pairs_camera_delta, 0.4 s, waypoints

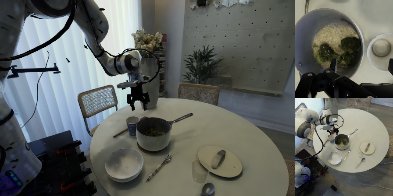R -48 75 853, 12 99 8, -82 5 57, 83. Camera 590, -2 -92 -39

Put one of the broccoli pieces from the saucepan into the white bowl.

position x=+86 y=+35 z=-48 rotation rx=+19.0 ry=+32.9 rz=+7.3 grip=-14
